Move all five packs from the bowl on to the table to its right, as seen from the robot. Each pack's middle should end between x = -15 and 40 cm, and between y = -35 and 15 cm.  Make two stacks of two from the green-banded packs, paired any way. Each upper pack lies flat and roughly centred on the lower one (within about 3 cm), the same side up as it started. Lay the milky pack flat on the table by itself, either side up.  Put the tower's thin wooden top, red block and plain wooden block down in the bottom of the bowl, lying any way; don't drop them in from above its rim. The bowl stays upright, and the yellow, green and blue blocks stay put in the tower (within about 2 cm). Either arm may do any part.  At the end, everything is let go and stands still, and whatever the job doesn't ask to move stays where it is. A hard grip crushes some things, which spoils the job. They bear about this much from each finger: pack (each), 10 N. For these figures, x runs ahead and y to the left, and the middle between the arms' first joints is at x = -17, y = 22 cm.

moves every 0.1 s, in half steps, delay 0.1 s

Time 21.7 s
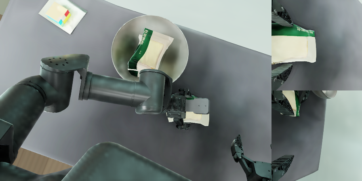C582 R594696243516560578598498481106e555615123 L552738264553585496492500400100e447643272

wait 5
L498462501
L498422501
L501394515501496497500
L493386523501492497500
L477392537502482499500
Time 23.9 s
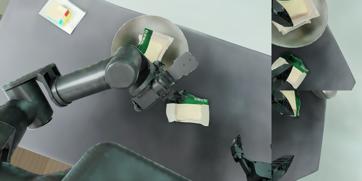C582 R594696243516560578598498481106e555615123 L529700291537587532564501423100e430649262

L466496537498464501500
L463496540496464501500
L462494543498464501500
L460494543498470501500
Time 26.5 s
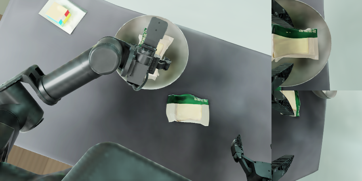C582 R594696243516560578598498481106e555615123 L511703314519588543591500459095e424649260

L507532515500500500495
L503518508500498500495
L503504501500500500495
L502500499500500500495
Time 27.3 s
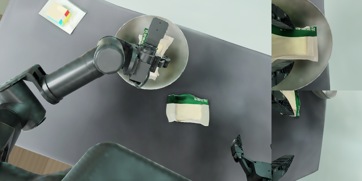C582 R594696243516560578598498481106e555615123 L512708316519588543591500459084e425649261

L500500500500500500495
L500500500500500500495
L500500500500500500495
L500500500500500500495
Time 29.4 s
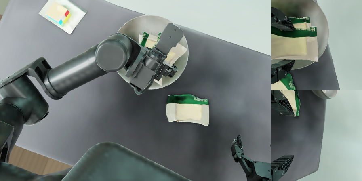C582 R594696243516560578598498481106e555615123 L521698305529589536578500438077e428647265

L533498459502538499500
L531500462502538499500
L530500463501538502500
L530498464501538502500
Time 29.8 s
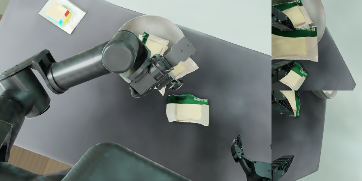C582 R594696243516560578598498481106e555615123 L528698296538589526558499418077e430645270

L532498464502538499500
L532500464502536499500e513468544
L531500460502538499500e517462549
L530500464503538501500
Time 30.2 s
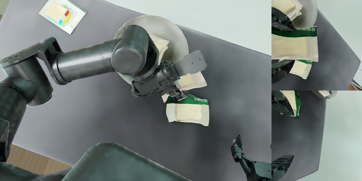C582 R594696243516560578598498481106e555615123 L535698287545588514533499406077e433640277

L533500459503538501500
L536498456503538501500
L536500452503536501500e540460537
L542502450502534499500e545460533
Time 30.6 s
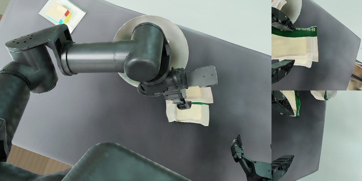C582 R594696243516560578598498481106e555615123 L542698277547589502506499400077e439634283

L541514452502526499500
L539524453501518502500
L527546461501510502500
L520560477
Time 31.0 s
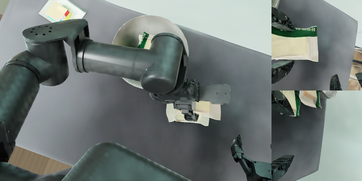C582 R594696243516560578598498481106e555615123 L550702268546588495489500401077e448630286

L503572484
L500572487
L496544495
L496538495
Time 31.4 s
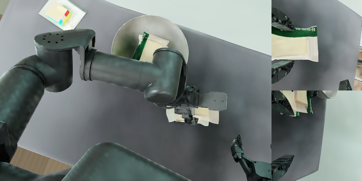C582 R594696243516560578598498481106e555615123 L552715266546589495489500401077e450633283

L503540497
L498546494
L498528494
L499522498
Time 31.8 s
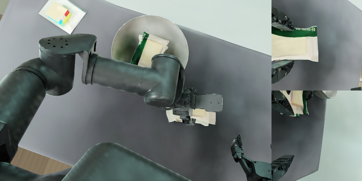C582 R594696243516560578598498481106e555615123 L552722265546589495489500401077e451635281

L502520499
L499522496
L501518496
L501516496
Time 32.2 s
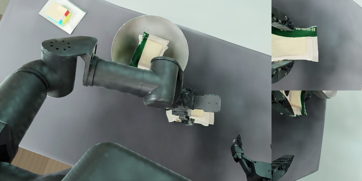C582 R594696243516560578598498481106e555615123 L552726265546589495489500401077e451636280

L501514497
L499514498
L499512498
L501508497500500500523
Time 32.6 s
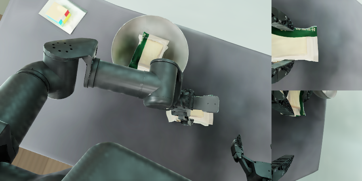C582 R594696243516560578598498481106e555615123 L552729265546589495489500401077e452636279

L501502497500500500523
L501500497499500498518
L499500498499500498508
hold
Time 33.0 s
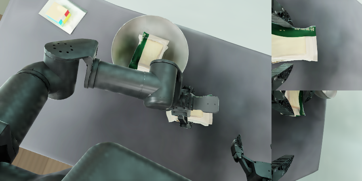C582 R594696243516560578598498481106e555615123 L552729265546588495489500401098e452636279

hold
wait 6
L497464505500498500500
L492428509500496500500
L487402530500486500500
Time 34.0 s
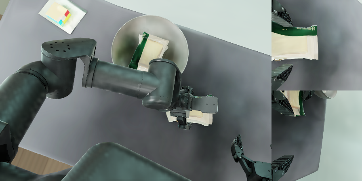C582 R594696243516560578598498481106e555615123 L551726265546589495490500401100e450636280

L476398542500478500500
L470412550501472497500
L467428545501468497500
L465458541499464498500e461528473
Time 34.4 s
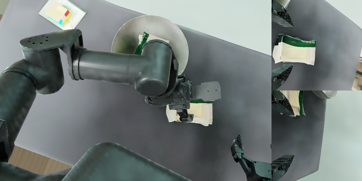C582 R594696243516560578598498481106e555615123 L545707273546589504507501400100e442635282

L469478538497464499500
L465494533498464501500
L468496536499464498500
L469500534497466499500
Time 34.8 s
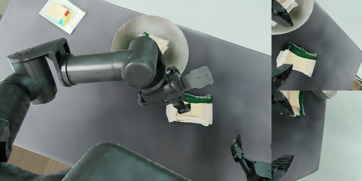C582 R594696243516560578598498481106e555615123 L538703281544589516533501405100e436641276

L467500534498466501500
L469498534500464500500
L469500532500464500500
L469502532497464499500
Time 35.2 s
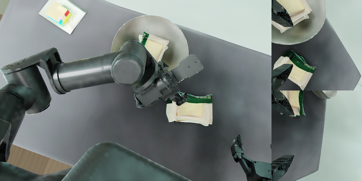C582 R594696243516560578598498481106e555615123 L531703289538589527556501417100e430644271

L467502534497464499500
L463500536500464500500
L465500535500466500500
L462502538498466501500
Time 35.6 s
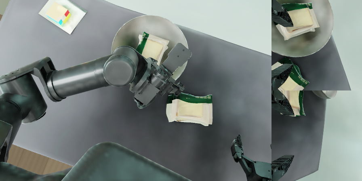C582 R594696243516560578598498481106e555615123 L524703296530588536576501434100e427647265

L458504544500464500500
L460508543500472500500
L465508535498482501500
L472506530500486500500
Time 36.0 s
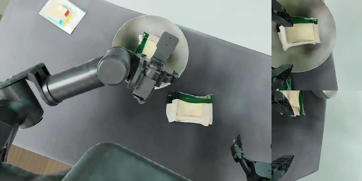C582 R594696243516560578598498481106e555615123 L517704304522589541588500452100e424648262

L481504519500490500500
L486506513
L486504515
L484504516
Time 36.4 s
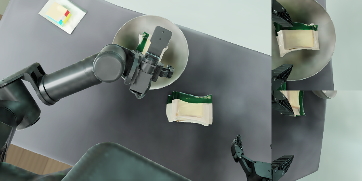C582 R594696243516560578598498481106e555615123 L514704308520589542590500457100e422648262

L488502515500498500500
L490502514
L490502514
L488502515500496500500
